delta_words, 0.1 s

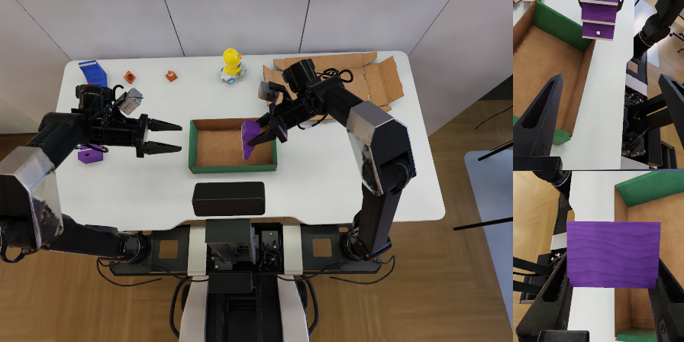R -10 647 307, -85 44 -27, -4 47 88, 54. L -192 610 282, 96 29 5, 19 -48 -86, 79. Camera 820, 0 95 31, 100 0 0

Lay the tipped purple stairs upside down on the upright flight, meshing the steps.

R left 33 up 13 tipnear 1 cw 1 tipleft 8 close 42 L right 0 open 1
